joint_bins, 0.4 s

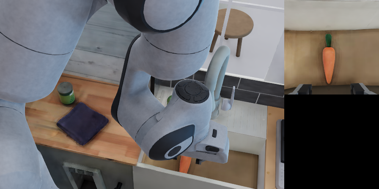R joints -48 34 -4 -152 -12 190 5, 250 -293 130, 4 -5 -100, 0 -100 5, 50. Camera -229 -294 949, 62 16 -77, 25 -97 0

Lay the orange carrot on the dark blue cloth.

133 155 127 142 131 141 131 169
